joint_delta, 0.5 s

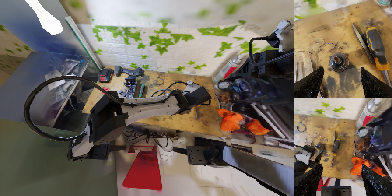R joints -14 78 97 -84 -5 -11, 275 -359 296, 44 0 -90, -3 -100 -1, 71. L joints -68 137 111 -28 -27 -30, 300 -208 63, 62 -31 -72, -47 -88 -3, 66. Camera 34 -15 561, 45 5 -89, 4 -100 -3

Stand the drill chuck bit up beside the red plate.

R500500500500500500499 L516526505533513504501
